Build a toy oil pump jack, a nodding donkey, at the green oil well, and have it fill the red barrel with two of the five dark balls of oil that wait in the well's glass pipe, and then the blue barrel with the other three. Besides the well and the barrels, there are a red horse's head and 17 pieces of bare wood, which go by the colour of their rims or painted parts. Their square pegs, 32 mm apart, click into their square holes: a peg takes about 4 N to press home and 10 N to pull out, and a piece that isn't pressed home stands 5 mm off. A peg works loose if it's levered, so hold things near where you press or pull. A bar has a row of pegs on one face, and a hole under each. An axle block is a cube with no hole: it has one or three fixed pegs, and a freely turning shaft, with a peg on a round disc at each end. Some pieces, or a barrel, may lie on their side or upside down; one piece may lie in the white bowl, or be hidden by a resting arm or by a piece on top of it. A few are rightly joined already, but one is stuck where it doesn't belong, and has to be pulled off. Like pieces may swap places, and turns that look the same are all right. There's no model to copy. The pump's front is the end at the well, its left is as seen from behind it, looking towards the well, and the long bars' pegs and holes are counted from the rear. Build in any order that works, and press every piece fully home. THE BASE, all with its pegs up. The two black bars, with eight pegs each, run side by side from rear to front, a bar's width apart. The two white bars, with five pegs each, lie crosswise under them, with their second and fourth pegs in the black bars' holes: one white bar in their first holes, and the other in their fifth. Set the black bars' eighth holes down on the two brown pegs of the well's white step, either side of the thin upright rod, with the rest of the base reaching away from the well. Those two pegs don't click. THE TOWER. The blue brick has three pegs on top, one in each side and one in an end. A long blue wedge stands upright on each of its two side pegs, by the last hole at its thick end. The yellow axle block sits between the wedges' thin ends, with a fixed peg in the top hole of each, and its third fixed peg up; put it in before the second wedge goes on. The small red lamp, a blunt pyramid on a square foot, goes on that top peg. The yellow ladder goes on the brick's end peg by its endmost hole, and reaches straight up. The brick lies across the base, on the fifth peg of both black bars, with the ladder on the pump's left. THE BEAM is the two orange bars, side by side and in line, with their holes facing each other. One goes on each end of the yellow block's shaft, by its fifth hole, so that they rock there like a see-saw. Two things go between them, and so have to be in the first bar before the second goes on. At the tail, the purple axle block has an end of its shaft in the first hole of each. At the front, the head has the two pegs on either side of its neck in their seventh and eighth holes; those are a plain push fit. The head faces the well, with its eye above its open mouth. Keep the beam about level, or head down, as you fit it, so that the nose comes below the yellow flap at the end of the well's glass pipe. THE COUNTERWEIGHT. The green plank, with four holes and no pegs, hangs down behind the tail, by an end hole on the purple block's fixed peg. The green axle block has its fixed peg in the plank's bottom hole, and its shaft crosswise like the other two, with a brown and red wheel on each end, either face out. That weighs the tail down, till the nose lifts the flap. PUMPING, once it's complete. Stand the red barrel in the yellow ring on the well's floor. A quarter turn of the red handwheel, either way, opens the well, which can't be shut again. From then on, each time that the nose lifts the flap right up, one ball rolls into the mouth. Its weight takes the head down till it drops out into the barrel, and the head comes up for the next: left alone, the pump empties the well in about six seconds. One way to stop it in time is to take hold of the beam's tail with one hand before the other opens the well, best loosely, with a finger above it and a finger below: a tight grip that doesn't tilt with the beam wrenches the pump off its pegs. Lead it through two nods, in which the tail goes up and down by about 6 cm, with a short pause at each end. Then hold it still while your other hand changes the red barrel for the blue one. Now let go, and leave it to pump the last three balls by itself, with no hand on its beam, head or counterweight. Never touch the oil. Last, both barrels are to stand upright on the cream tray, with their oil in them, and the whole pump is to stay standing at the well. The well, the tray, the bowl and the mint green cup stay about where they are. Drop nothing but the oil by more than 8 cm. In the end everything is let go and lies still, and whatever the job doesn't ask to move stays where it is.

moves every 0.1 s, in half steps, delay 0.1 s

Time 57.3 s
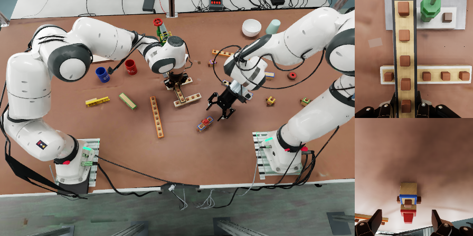C567 R543741354446570453565499424080e612590342 L495748402500600500593500538032e410616352

L500508502
L500508502
L500508502
L500508502
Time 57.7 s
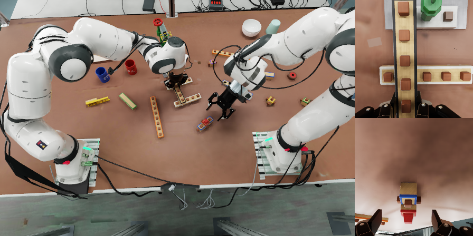C567 R543741354446570453565499424080e612590342 L495749402500600500593500538032e410616352

L500508502
L500508502
L500506502
L500506500
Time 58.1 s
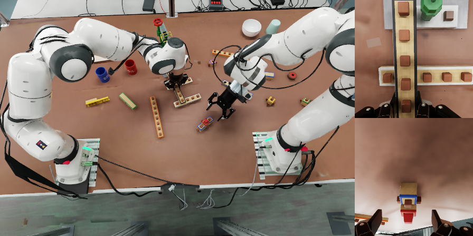C567 R543741354446570453565499424080e612590342 L495750402500600500593500538032e411617352

L500506500
L500506500
L500506502
L500506502
